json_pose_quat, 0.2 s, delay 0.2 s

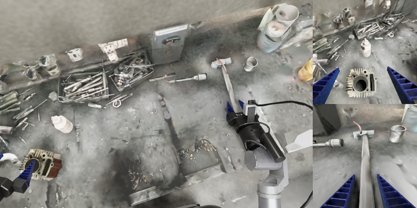R 449 -385 32, 93 -4 -37, -4 -100 0, 50. L 341 414 220, 76 -31 -57, -38 -93 1, 103. Camera 197 5 885, 34 -7 -94, -19 -98 0
{"right": {"position": [0.449, -0.385, 0.032], "rotation": [0.014, 0.827, -0.017, 0.562], "gripper": 0.050}, "left": {"position": [0.341, 0.414, 0.220], "rotation": [0.092, 0.870, -0.168, 0.454], "gripper": 0.103}}

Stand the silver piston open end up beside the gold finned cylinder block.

{"right": {"position": [0.451, -0.388, 0.050], "rotation": [0.019, 0.837, -0.025, 0.547], "gripper": 0.052}}
